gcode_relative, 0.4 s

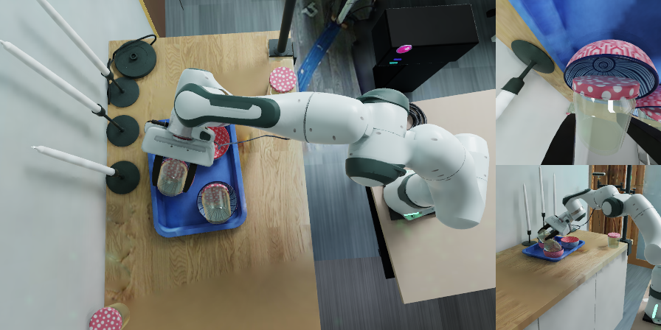R 782 -114 106, 40 80 -44, -91 32 -25, 77. Camera 577 32 1020, -3 -18 -98, -99 14 0

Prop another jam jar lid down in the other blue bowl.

G91 G1 X-0.5 Y0.4 Z-12.8 A0.0 B0.0 C0.0 S35.3
